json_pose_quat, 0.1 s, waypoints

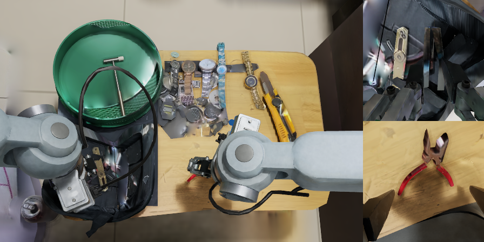R 231 -155 55, 0 0 -100, -32 -95 0, 89. L 223 141 52, -9 -1 -100, -41 91 3, 21. Camera 153 1 914, 24 -10 -97, -1 -100 9
{"right": {"position": [0.231, -0.155, 0.055], "rotation": [0.001, 0.987, -0.161, 0.001], "gripper": 0.089}, "left": {"position": [0.223, 0.141, 0.052], "rotation": [0.046, 0.212, -0.976, -0.003], "gripper": 0.021}}

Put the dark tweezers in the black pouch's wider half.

{"right": {"position": [0.231, -0.155, 0.056], "rotation": [-0.001, 0.988, -0.153, 0.000], "gripper": 0.090}, "left": {"position": [0.222, 0.142, 0.040], "rotation": [0.046, 0.208, -0.977, 0.000], "gripper": 0.000}}
